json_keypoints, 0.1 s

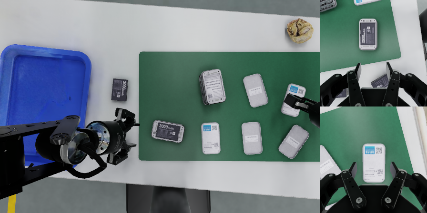R 352 -395 42, 33 -9 -94, -26 -97 0, 75. L 230 109 91, -5 -36 -93, -99 14 0, 57. Camera 307 31 695, 1 1 -100, 4 -100 -1
{"right": {"points": [312.1, -384.6, 155.1, 364.1, -349.2, 42.5, 339.5, -440.5, 42.2]}, "left": {"points": [236.2, 151.9, 203.0, 192.2, 114.0, 91.2, 268.1, 103.2, 91.3]}}

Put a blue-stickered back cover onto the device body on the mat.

{"right": {"points": [312.8, -385.6, 132.1, 364.9, -350.2, 19.5, 340.7, -441.5, 19.3]}, "left": {"points": [236.3, 152.1, 202.9, 192.4, 114.0, 91.2, 267.9, 103.2, 91.2]}}
